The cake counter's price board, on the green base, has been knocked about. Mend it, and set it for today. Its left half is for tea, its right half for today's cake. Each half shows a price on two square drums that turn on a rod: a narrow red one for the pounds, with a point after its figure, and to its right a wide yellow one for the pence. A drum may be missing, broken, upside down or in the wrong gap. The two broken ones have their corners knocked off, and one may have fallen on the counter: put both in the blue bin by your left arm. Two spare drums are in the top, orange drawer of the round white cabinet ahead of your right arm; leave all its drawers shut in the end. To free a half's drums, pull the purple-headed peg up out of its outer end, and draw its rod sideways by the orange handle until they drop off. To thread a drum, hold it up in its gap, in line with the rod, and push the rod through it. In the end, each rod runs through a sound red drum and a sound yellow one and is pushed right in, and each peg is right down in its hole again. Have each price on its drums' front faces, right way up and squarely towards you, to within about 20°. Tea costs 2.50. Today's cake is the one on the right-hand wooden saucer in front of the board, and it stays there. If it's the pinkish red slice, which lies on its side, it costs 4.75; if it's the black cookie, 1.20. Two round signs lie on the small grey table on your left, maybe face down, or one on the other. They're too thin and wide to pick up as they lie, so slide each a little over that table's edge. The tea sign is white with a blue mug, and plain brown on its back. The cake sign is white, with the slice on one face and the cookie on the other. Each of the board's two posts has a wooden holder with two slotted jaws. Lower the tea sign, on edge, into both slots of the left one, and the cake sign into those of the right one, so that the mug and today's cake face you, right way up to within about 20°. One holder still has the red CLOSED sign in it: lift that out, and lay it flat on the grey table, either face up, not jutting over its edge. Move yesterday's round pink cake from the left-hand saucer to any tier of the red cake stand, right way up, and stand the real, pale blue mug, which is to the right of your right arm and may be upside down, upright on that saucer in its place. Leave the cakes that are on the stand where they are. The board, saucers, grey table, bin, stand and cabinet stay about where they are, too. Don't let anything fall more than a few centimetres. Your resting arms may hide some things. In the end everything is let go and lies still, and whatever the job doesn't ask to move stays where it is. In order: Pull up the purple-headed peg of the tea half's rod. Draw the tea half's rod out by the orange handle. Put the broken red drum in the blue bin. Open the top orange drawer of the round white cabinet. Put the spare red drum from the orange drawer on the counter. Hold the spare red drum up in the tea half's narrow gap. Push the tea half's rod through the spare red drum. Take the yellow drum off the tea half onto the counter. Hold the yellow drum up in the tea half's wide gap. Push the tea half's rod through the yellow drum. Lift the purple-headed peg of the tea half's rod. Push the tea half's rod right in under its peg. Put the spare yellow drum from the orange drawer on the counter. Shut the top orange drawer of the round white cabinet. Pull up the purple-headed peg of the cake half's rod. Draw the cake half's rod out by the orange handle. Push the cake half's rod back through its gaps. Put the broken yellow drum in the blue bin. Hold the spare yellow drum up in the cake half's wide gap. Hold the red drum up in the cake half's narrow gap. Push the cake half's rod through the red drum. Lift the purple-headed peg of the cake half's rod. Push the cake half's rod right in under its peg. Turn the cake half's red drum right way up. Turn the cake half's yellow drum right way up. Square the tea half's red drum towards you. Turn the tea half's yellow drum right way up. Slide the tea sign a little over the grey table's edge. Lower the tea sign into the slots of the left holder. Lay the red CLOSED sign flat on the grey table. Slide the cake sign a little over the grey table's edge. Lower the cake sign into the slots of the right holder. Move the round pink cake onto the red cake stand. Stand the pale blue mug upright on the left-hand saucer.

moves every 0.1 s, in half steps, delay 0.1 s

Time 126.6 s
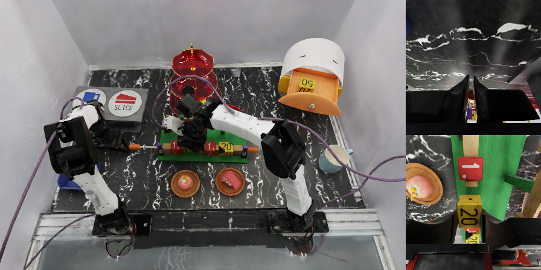C559 R490717364461592504506498600042 L421734368512599495505504600005

R472474512506498513490
R472474512506498513490
R472474512506498513490
R474476512505500511490
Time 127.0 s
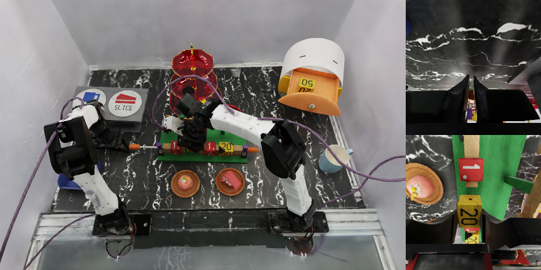C559 R489716364460591504505498600042 L421734368512599495505504600005

R478482511505500509490
R485488506504500507490
R492496502
hold
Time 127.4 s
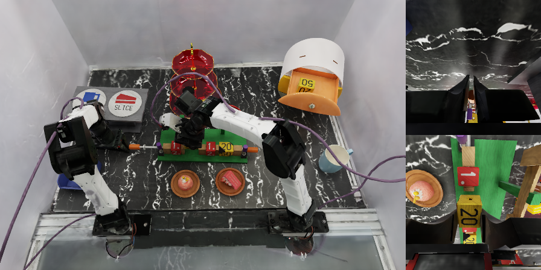C559 R487714366456590506505495600042 L421734368512599495505504600005

hold
R501502498
R503502497
R503502497
R503502497
R503502497
R503502497
R503502497
R504502499
R504502499
R504502499
R504502499
hold
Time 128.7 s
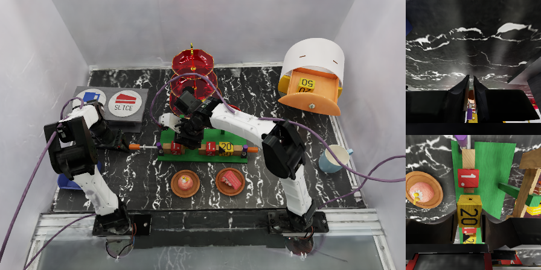C559 R487714365456589506504495600042 L421733368512599495505504600005

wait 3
R500504500499500498490
R500510500
R500512500497500497490
R500518500
R500522500496500495490
R500526500496500495490
R500532500494500493490
R500536500494500493490
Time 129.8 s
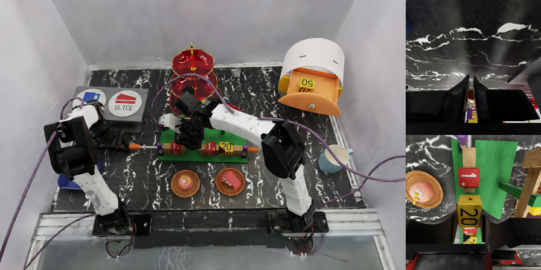C559 R487715365456590505504496600042 L421734368512599495505504600005

R500534500494500493490
R498532501494500493490
R498530501494500493490
R498528501496500495490
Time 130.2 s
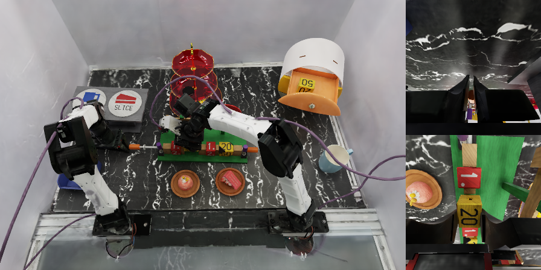C559 R487719365459591504504498600042 L421733368512599495505504600005

R499528502496500495490
R499526502496500495490
R499528502496500495490
R499532502496500493490
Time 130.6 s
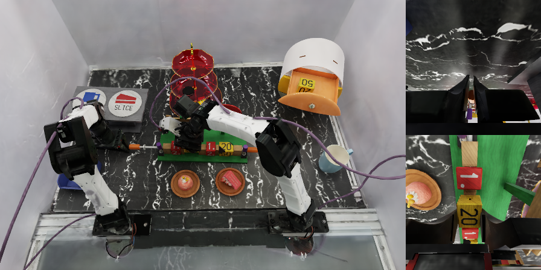C559 R487721365460591503504499600042 L421733368512599495505504600005

R499532502496500493490
R499528502496500493490
R499522502496500495490
R499514502
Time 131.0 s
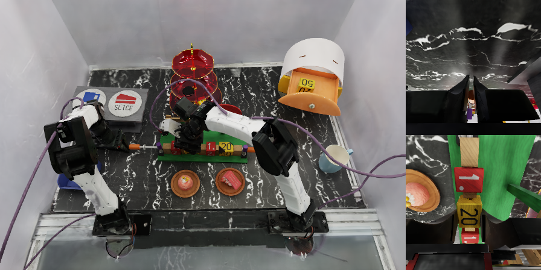C559 R487724365461592501504501600042 L421733368512599495505504600005

R499510502
R499508502
R499508502
R499506502
hold
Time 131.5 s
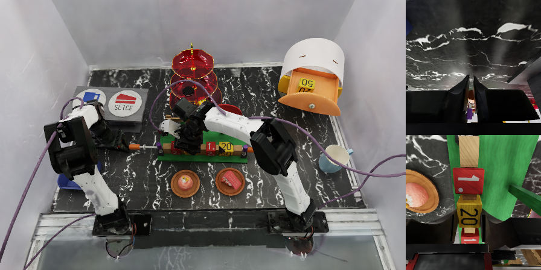C559 R487725365462592500504501600042 L421733368512599495505504600005

hold
R501496502
hold
hold
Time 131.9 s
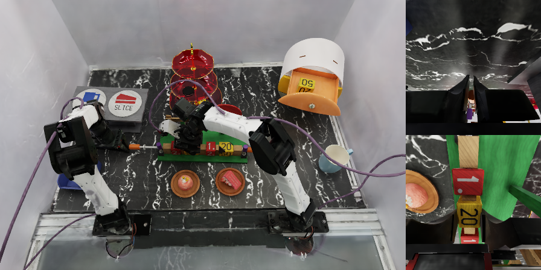C559 R487725365462593500504502600042 L421733368512599495505504600005

hold
R501502502
R501504502
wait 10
R501504498
R501504498
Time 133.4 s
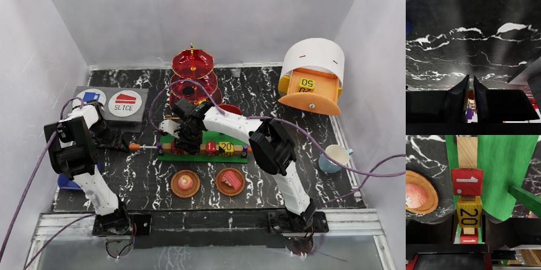C559 R486725365462592501504501600042 L421733368512599495505504600005

R501504498
R501504498
R501504498
R501504498
R501504498
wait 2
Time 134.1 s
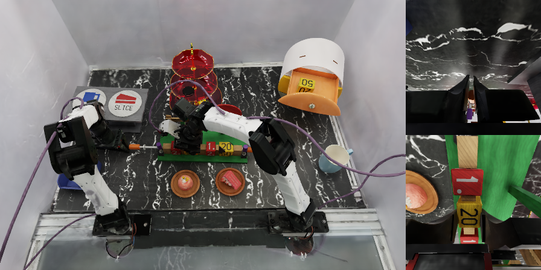C559 R487726365462593500504501600042 L421733368512599495505504600005

hold
L504496499
L508492498502498501500
L510490497
L514488498
L516486499
L516488499502498501500
L516488497
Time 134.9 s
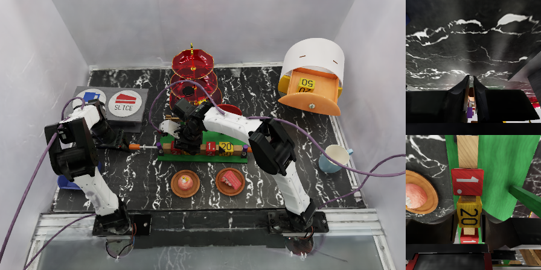C559 R487726365462593500504501600042 L423732368511599497505503600005

L517488495502496501500
L515490496
L517490495
L520490498502498499500
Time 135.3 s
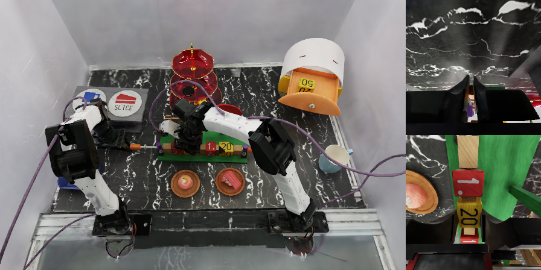C559 R487726365462593500504501600042 L425731368510599498505502600005

L518490497
L520490496502498499500
L520488496
L519490494502496499500
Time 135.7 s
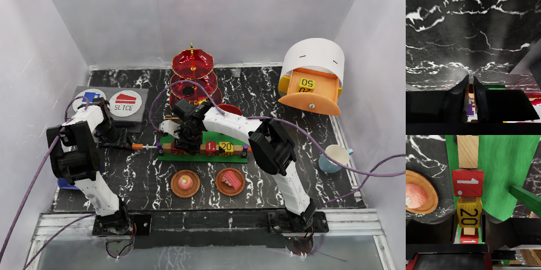C559 R487726365462593500504501600042 L426730368510600499505501600005

L524490495
L530488495503498497500
L530488497
L537488498504500493500
